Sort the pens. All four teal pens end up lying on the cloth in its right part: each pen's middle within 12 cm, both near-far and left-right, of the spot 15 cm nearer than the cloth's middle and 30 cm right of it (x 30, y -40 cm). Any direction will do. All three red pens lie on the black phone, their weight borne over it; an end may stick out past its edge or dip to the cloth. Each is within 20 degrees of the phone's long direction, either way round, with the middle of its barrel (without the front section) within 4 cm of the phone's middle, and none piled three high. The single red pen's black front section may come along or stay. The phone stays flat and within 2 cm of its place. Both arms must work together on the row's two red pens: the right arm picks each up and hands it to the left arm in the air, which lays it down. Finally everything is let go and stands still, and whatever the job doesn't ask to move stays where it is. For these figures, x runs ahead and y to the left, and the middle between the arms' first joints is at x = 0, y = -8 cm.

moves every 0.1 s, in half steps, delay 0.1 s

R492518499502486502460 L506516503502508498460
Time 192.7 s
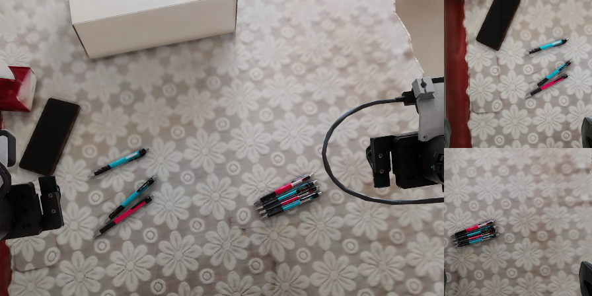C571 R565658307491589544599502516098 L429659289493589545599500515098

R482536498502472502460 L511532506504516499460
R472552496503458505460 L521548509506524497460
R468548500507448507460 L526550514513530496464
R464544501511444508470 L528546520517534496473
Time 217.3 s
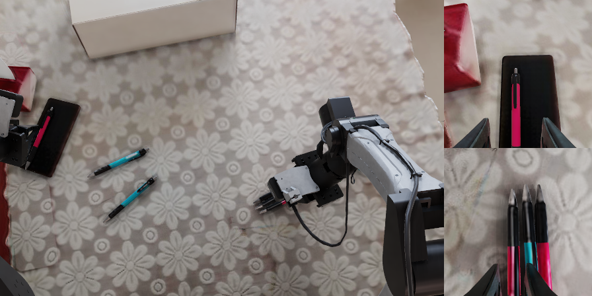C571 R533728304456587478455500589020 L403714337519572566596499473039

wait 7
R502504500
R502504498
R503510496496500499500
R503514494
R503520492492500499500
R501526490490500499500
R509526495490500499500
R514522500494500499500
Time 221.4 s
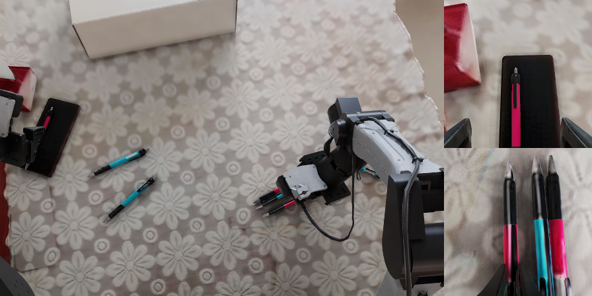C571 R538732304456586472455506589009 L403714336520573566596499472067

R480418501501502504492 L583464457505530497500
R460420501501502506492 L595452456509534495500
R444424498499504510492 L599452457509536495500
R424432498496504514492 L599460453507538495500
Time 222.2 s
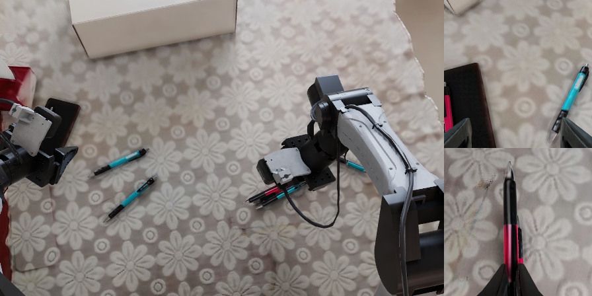C571 R526717307453584472454505589009 L425707325538571560585499447067

R406462511497510520492 L598464447505538493500
R403468513495510520492 L598466445503536490500
R403476515495510520492 L597468443503536490500
R401478517495508520492 L597470441503536490500
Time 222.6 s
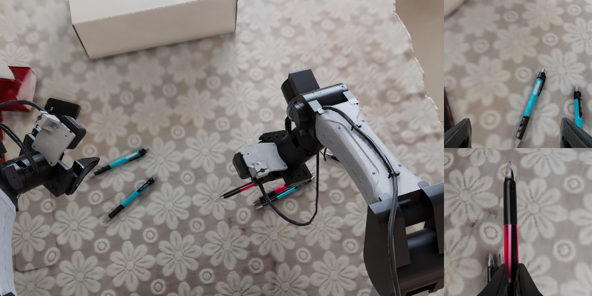C571 R513712308448581471456503590008 L437702320548569554575500433067

R401476519497508520492 L597470441503536490500
R399474518499508520492 L597470441501536490500
R399472518499508522492 L595468438501534490500
R405472517497508522492 L595470438502534488500
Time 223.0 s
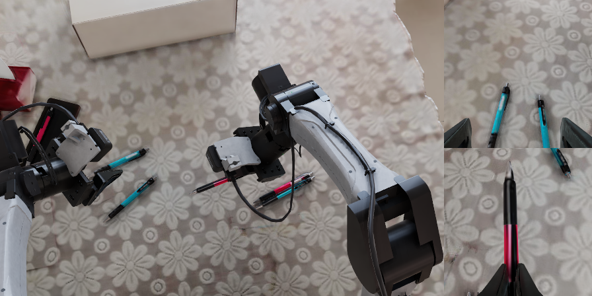C571 R501711310444578471457503590008 L450697314557568546562501422067

R411474516497508520492 L593472436502534488500
R436478513498506518492 L594490448500534488500
R456480508500504514492 L592508458499534490500
R471482506500504512492 L567512467497524490500
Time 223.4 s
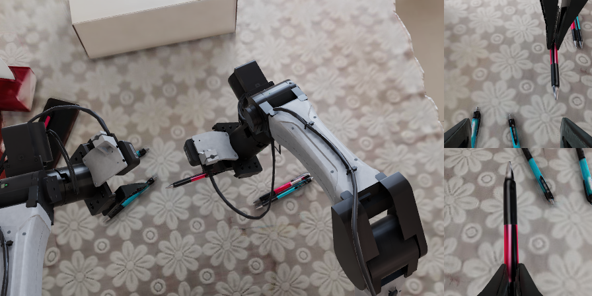C571 R492710311440575471460503591008 L464694308565566537548502412067

R475484507502502512492 L551524481499514492500
R475484505502500512492 L539530493499508492500
R477484505502500512492 L536536499499506492500
R479486503503500510492 L534530501499506492500
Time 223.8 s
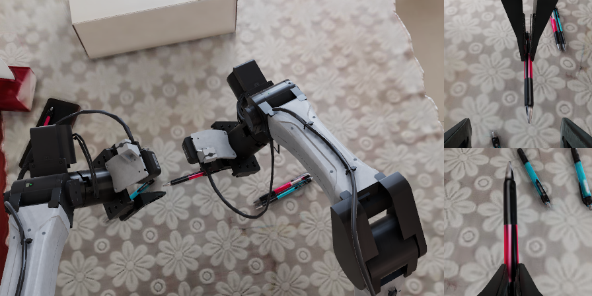C571 R490709312438574472461502592008 L471698306569566532541501409067

R486488502501500506492 L528530502499502494500
R490492501 L524526499497500494500
R496494501 L522522499497500494500
L518524498497500494500
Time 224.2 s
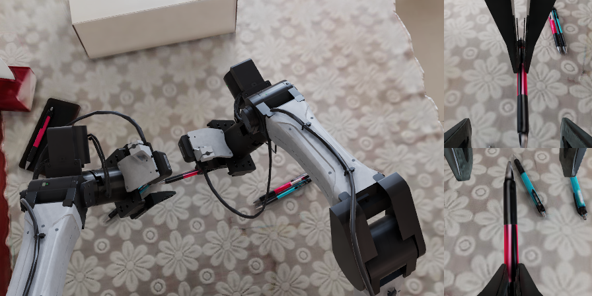C571 R488708312436571472461500592008 L475701308570565531539502408067

L517524496497500495500
L517526494495500495500
L517524494495500495500
L513520494495500495500
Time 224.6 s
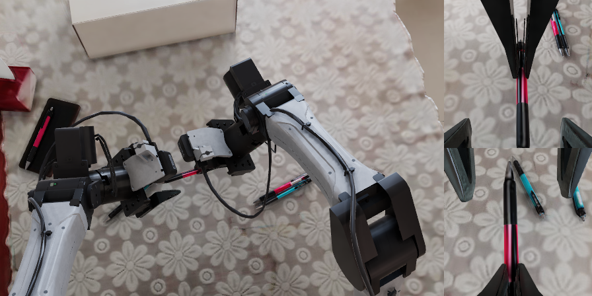C571 R488708312435571472461500592008 L477703309570564531539502408067

L509516491494500497500
L505514491494500497500
L506512489494500497500
L506512489494500497500
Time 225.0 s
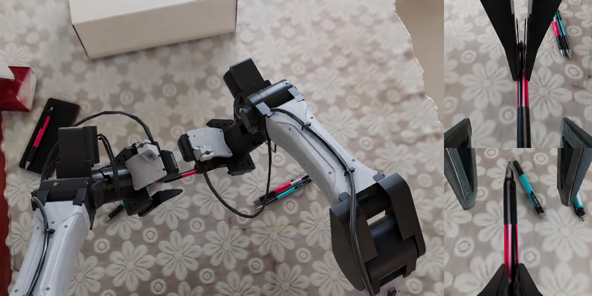C571 R488708312435571472461500592008 L477704309570564532539502408067

L506512489494500497500
L506512489494500497500
L505508493
L503502496
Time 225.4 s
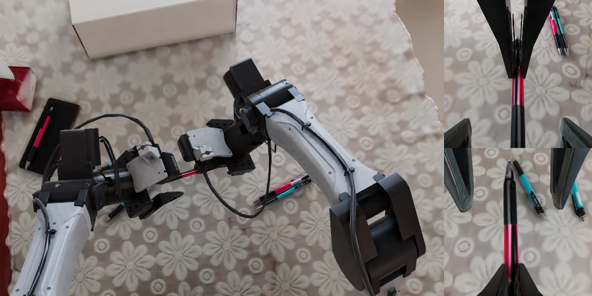C571 R488708312435571472461500592008 L478705308571564530539500408067

hold
hold
hold
L502498500500500498460
L502498500500500498460
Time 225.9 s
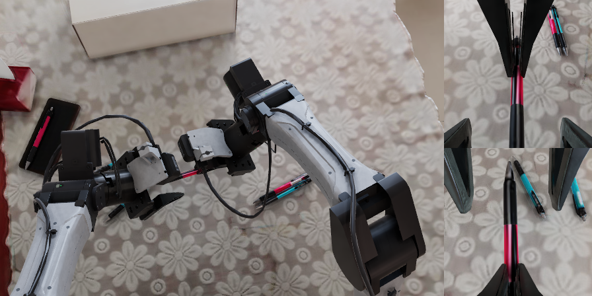C571 R488708312436571472461501592008 L478706308571564530540500408058

L502498500500500498460
L502500498500500500472
L500500498500500500481
L500500500500500500490
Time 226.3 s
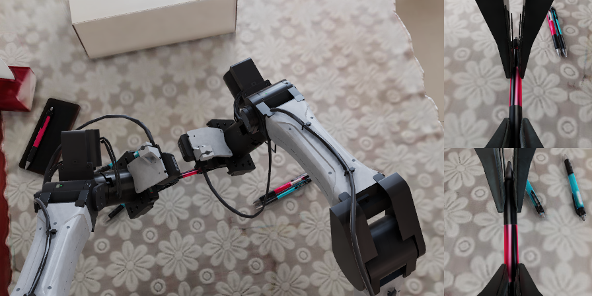C571 R488708312436571472461501592008 L478705308571564530539499408010

L500500500500500500491
L500500500500500500491
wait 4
R502500500500500500514
R500500500500500500511
R500500500500500500509
hold
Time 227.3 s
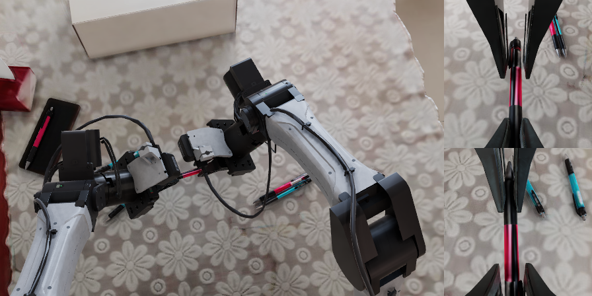C571 R488708312436571472461501592019 L478705308571563530539499408010

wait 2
R512496504 L478510495
R523490509 L457520488
R537490513502498498500 L435528489502490498490
R548490515 L418530493502480498490
R557500512503496494500 L417522503506476497490
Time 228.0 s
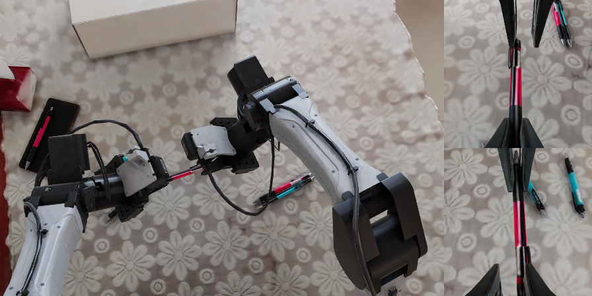C571 R491706313436572472461500592019 L471709307570564533544498410010

R560506506503494490500 L417510519511472495490
R559512500506494489500 L417502529515472496490
R559518498506494489500 L417502533513470496490
R559524494506494489500 L417504535511468495490
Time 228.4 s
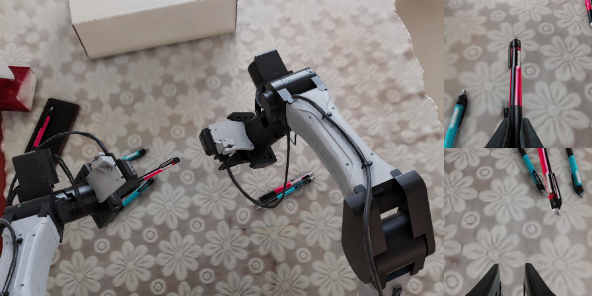C571 R498707315438574473460500592019 L458712308564562545557500418010

R562528490504492486500 L416506537509468493490
R562528486504492486500 L414506537509466493490
R560526486506492487500 L414504537509466493490
R561528482504494486500 L412502537511466495490
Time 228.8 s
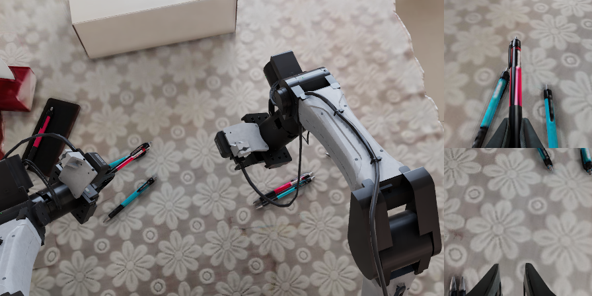C571 R506711316443577473458500591019 L445714313557559558571500430010

R561526484506494487500 L412502537511466495490
R560522486508492489500 L410502538511464495490
R560522488510492489500 L408504538509464495490
R558526490510492489500 L406504538509462495490
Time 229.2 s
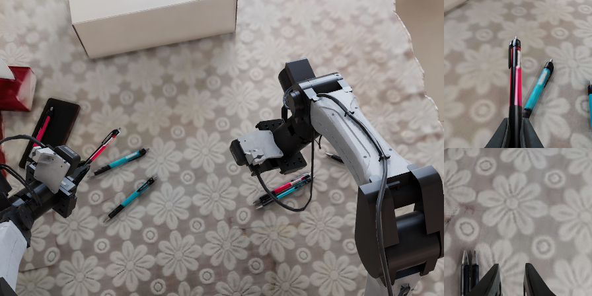C571 R514716314447581473456501590019 L432716317547555569582500443010

R556528489510492489500 L402504539510462497490
R552530491510492489500 L398506541510460499490
R550530491510494487500 L398510541510460501490
R537522493509494491500 L418502535509470505490
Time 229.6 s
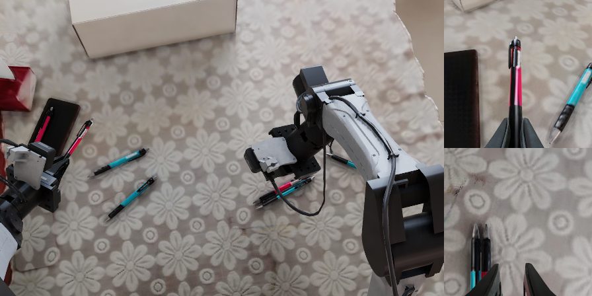C571 R522721313452583473454502589019 L420719321538552577591496459010

R531520492507496491500 L429506531509476507490
R527520494507496493500 L435508530509482509490
R525522491507496493500 L436514528509484509490
R523518491505496495500 L442512522507486509490
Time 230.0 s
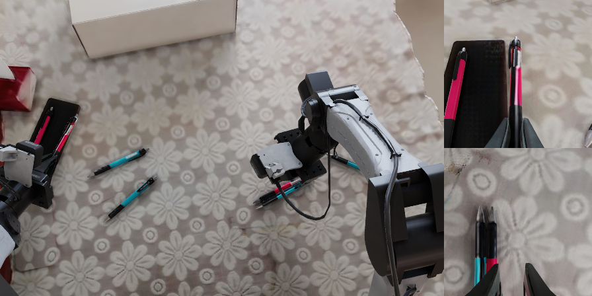C571 R525724313455586474452501588019 L414724323531551580594494467010

R519514493505498497500 L453508520509488511490
R515512494 L459504519509490511490
R513512492 L461504519507492511490
R512512489 L464506515505492509490
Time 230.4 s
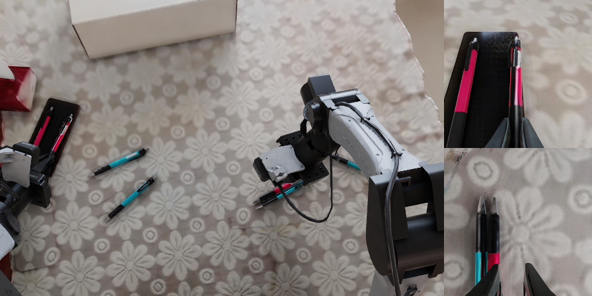C571 R527727313456586475452500588019 L411727324529550582595495470010

R512512489 L464506513505494509490
R512512489 L464506513507494511490
R512512489 L464504513507494511490
R512510489 L468504512505494509490
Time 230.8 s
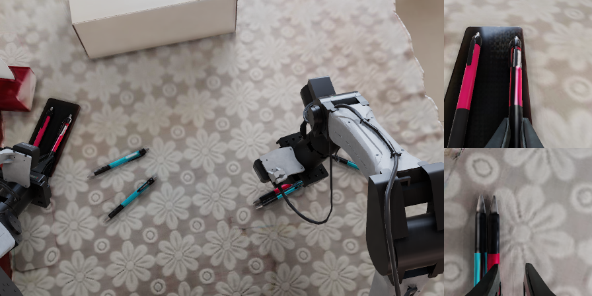C571 R527728312456586476451500587019 L410730325528549582595495470010

R512508489 L471502508503494508490
R511506491 L473500506501494508490
R512506489 L473500506501494508490
R511504491 L473500506501494508490
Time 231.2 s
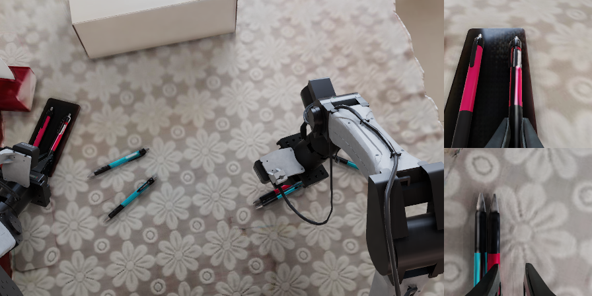C571 R527729312456587476451500587019 L409730326528548583595496470010

R507500495 L473500506499494506490
R502496500 L477500505499494506490
R500496500 L484502502499496506490
R500496500 L494502499
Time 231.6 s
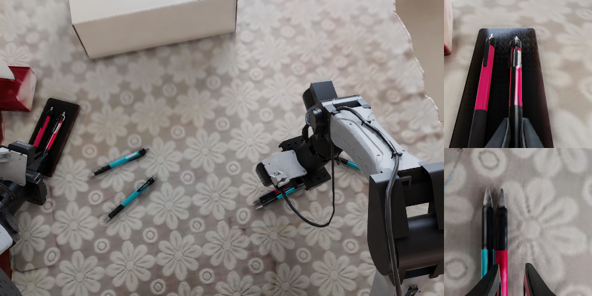C571 R528729311457587475451501587019 L407730326525549584596498472010

hold
hold
hold
hold
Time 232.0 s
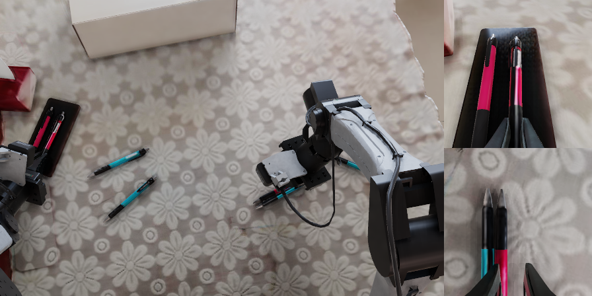C571 R528729311457587476451500587019 L406730326525549584596499472010

R500502498 L498502500500498500514
R501504496498500500500 L498502500500498500507
R501506494496500499500 L500472500500498498505
R501508496 L504442501
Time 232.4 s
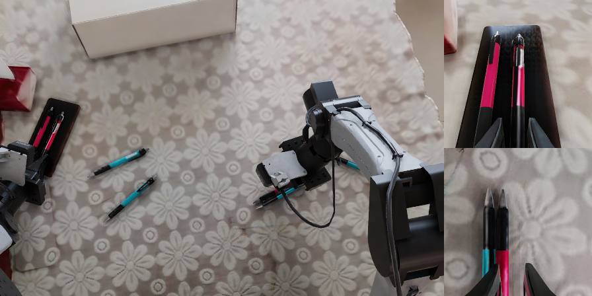C571 R528729311457587475451501587019 L406730326523550584596500473018

R501508496 L506440501
R501514494494500499500 L502424498
R501520492492500499500 L499422494
R501520492492500497500 L501438492
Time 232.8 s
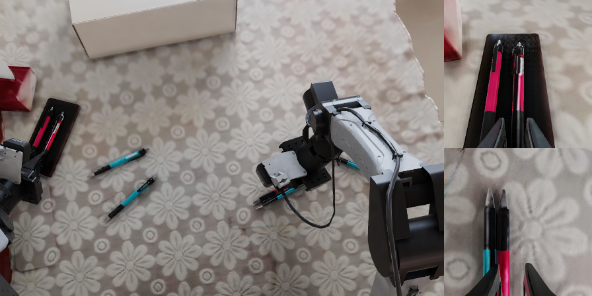C571 R528729311457587475451501587019 L405725326523551583597499474017

R506522497492500499500 L503440492
R510524501492500499500 L507444493504506499500
R512526504492500499500 L509442493504506499500
R510524503494500499500 L506442497506506501500
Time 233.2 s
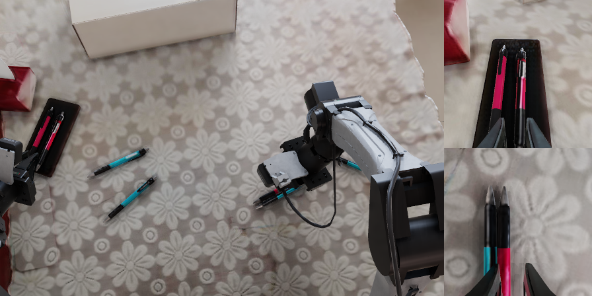C571 R529730311457587475451501587019 L404721324522552583597498475017

R511518506 L508450499508506501500
R513516508 L510460501508506499500
R517516510 L512466502508506499500
R517514510494500497500 L510466503508506499500
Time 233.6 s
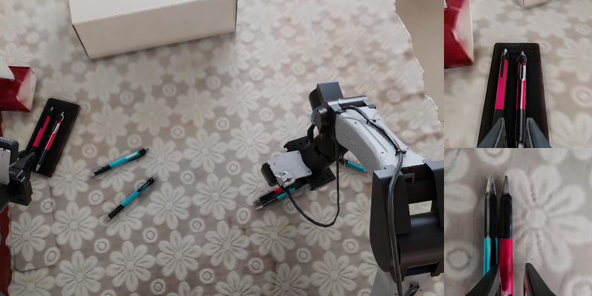C571 R531731312457587475452501588019 L404718323522552582597498475017

R515514510494498497500 L510466503508506501500
R509512505492498499500 L510466503508506501500
R506514501492498499500 L509468505508506501500
R504514499492500499500 L507476505508506501500
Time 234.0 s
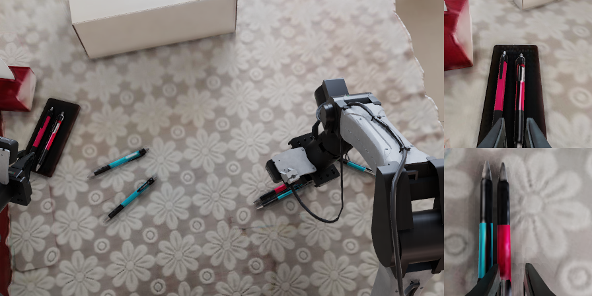C571 R533731313457587476452500587019 L404716323522551583597499475017

R502514498492500499500 L506488503504504499500
R500514498492500499500 L504498503
R500512498492500499500
R500512498494500499500
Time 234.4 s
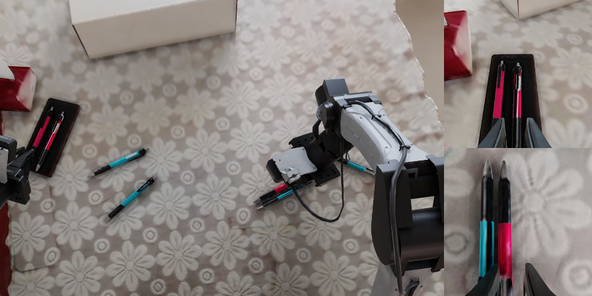C571 R533731313457587474451502587019 L405714323524549584596499473017

R500508498
hold
hold
hold
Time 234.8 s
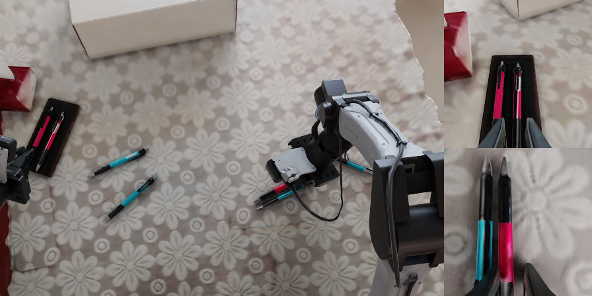C571 R533733313457586473451503587019 L405714324524549584596499473017

R500498500500500500481 L500502500500500500540
R500500500500500500481 L500502500500500500540
R500500500500500500492 L500502500500500500533
R500500500500500500492 L500502500500500500512
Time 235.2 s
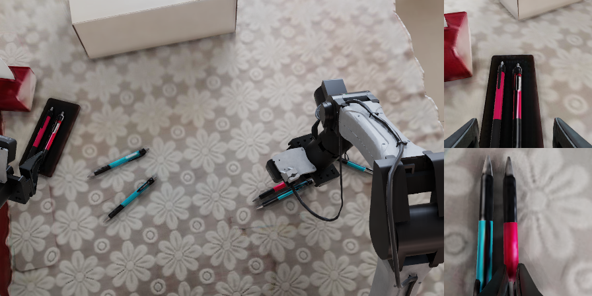C571 R533733313457586473451504587008 L405714324524549584596499473059

R500500500500500500492 L500502500500500500506
hold
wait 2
R500470500 L523494493498508502500
R500442500 L546486486498516502500
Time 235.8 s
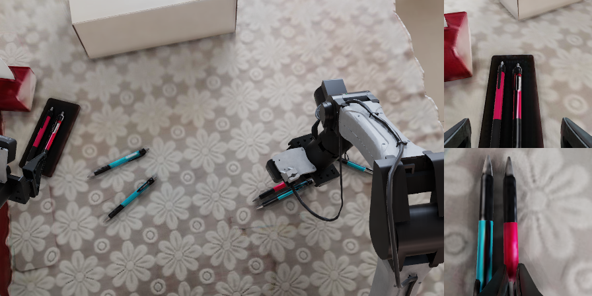C571 R533733313458586473451504587008 L405714324524549584596499473067

R490426499 L570478477495526503500
R478418497499502504492 L587468469495532503500
R459416492499504508492 L598470465494536503500
R443416490498506512492 L600476459492536503500
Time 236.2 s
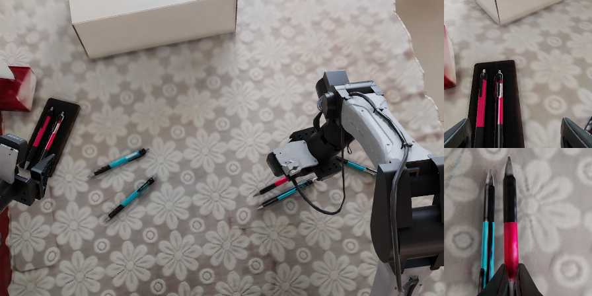C571 R533726314458586472452505587008 L413709322531550581593502463067

R421426485496506516492 L601482457490536501500
R411432486496508518492 L601482455488536500500
R407440489497510520492 L599482455488534500500
R404446493497510520493 L599478455488534500500
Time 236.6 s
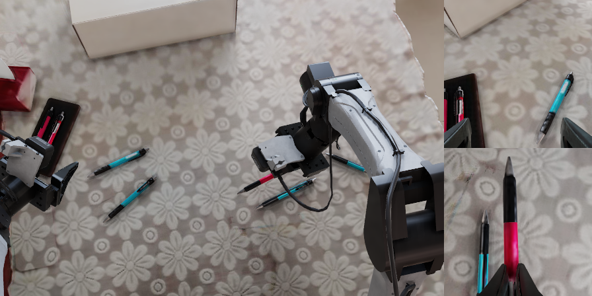C571 R524719313454584470452505588008 L426705318543553573585503447067

R402448497499512520493 L597474457490534501500
R399450502501512522493 L594470458492536503500
R398454504501512522493 L592470458492536503500
R398454506501512522493 L591470458492534501500
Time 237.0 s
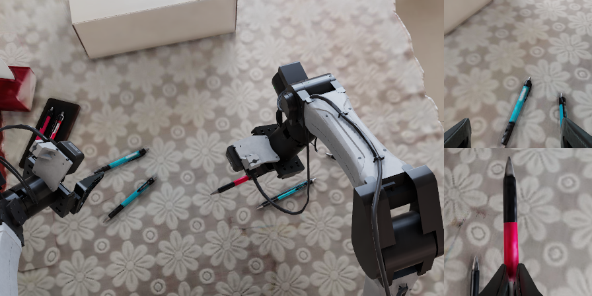C571 R511715311450580468454506589008 L441701314554557562574503433067

R398454508503512525493 L591470456490534501500
R396458506501512524493 L589470456490534501500
R402462505499512524493 L589470456490534503500
R408464508499510522493 L587474455490532503500
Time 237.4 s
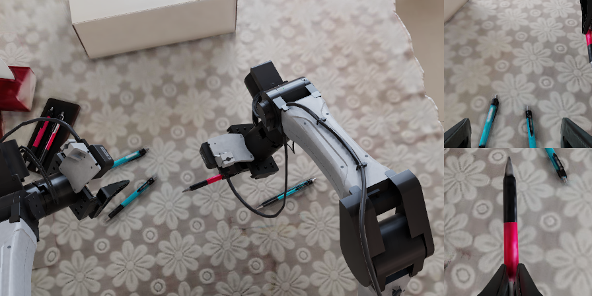C571 R498711311444577470457504590008 L454696310563559550560503420067

R432470509502508518493 L586492461487532504500
R454478510500506516493 L583510469487530504500
R471486508500504512493 L554516477489520505500
R477486507500502512493 L538534489489512505500
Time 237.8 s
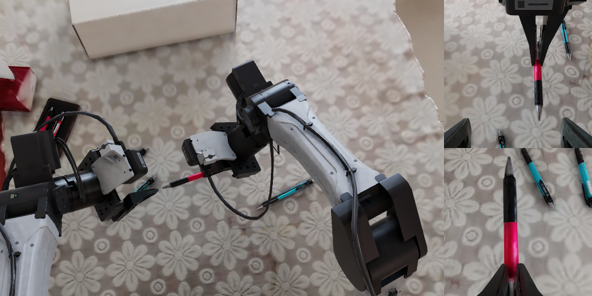C571 R491709311440574471460503591008 L469693306571560537545503411067

R477486507503502510493 L527546498489506505500
R479486507503502510493 L524552503491502505500
R481488506503500510493 L522550501492502503500
R486490502503500508493 L516548498490498503500
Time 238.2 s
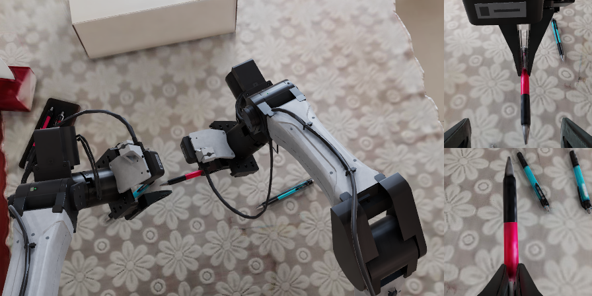C571 R490708312438573472461502592008 L474696307572561533540503408067

R490494501 L512544500490496503500
R496496499 L513544496490496503500
L511542495490496503500
R503500496 L509540495490498503500
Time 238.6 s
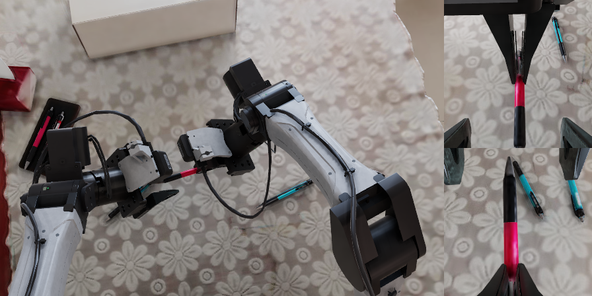C571 R488707312435571473461499592008 L476699308572561533540503408067

R505500497 L509540495490498503500
R503500496 L509540493490498503500
R503500496 L507536491490496503500
R505500497 L503532490490496503500
